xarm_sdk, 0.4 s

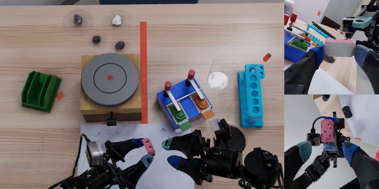R 186 -47 152, 27 87 -41, -41 -29 -87, 47. L 198 -3 133, 46 -85 26, -82 -30 48, 44. Camera 29 10 901, 36 0 -93, -1 -100 0
right.set_servo_cartesian([186.0, -46.8, 151.9, -115.6, 16.3, -24.9])
right.set_gripper_position(424)
left.set_servo_cartesian([197.6, -2.7, 133.0, 61.8, -56.9, 52.8])
left.set_gripper_position(394)

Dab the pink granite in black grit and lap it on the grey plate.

right.set_servo_cartesian([195.0, -33.0, 144.2, -114.9, 14.9, -25.9])
right.set_gripper_position(376)
left.set_servo_cartesian([197.9, -2.8, 133.6, 61.4, -57.0, 53.1])
left.set_gripper_position(0)
